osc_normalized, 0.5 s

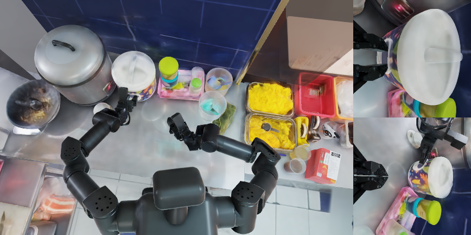R 456 17 231, 63 40 -67, 53 -85 0, 0. L 646 249 137, 71 -11 -69, -15 -99 0, 30. Camera 67 3 1452, 31 -2 -95, -3 -100 1

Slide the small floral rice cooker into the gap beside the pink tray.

[0.000, 0.000, 0.000, 0.000, 0.000, 0.000, 1.00, -0.079, 0.008, -0.042, 0.000, 0.001, 0.003, 0.40]
